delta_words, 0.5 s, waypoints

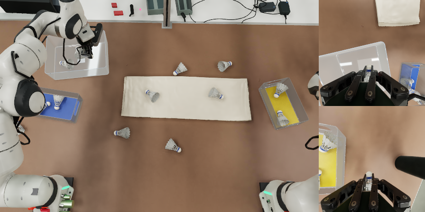R 819 1147 453, 19 98 8, 91 -20 36, 22. L -386 1122 690, -3 99 -16, -10 -16 -98, 19. Camera 1241, -1 94 33, 100 1 0

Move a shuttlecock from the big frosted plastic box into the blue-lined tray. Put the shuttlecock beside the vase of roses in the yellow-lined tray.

R left 106 up 71 near 43 tipaway 2 ccw 21 tipleft 14 close 21 L left 121 up 48 near 129 tipaway 4 cw 8 tipright 2 close 19
